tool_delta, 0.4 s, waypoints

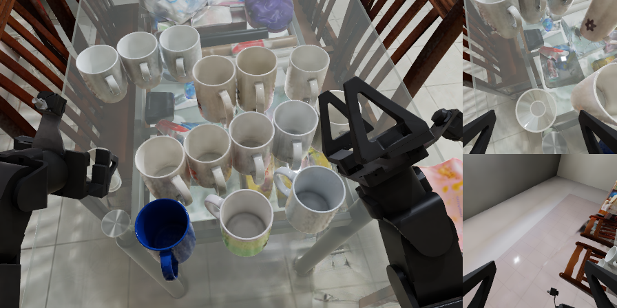R 113 285 248, -49 -49 71, 1 82 57, 100. L -244 456 276, 12 73 67, 98 1 -20, 91. Camera 578, -2 85 52, 100 2 0

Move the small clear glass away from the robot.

R500500500500500500499 L492526458500503500501
